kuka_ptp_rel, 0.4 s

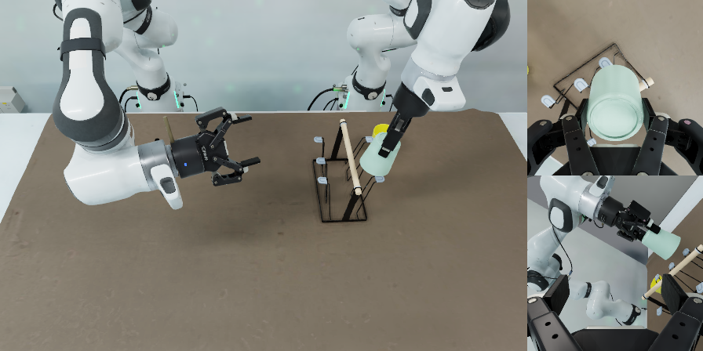R joints 4 28 5 -85 85 82 -54, 589 -29 365, -31 95 2, 47 18 -86, 88. L joints 2 -10 -16 -115 -10 113 -65, 529 279 271, 8 -13 -99, 84 -52 14, 63. Camera 1057 -29 880, -59 2 -81, 2 100 1

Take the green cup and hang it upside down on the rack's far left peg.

R: PTP_REL {A1 0.27, A2 -0.13, A3 -0.38, A4 -0.04, A5 -0.05, A6 0.00, A7 -0.01}
R: GRIP(87.8)
L: PTP_REL {A1 -0.33, A2 1.72, A3 -0.60, A4 1.66, A5 3.20, A6 -1.69, A7 -1.90}
L: GRIP(23.3)
